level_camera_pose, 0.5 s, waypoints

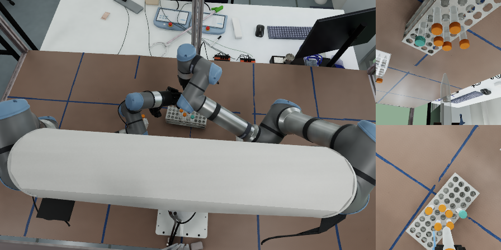R -3 1075 671, 0 100 0, 51 0 -86, 21. L -12 1102 666, 72 55 42, -50 0 86, 15. Camera 1394, 0 91 42, 100 0 0
R499769418500600500551500414021 L497776417572555542450500586015

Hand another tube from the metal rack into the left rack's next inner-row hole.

R499769418500600500551500414035 L497776417572555542449500586000
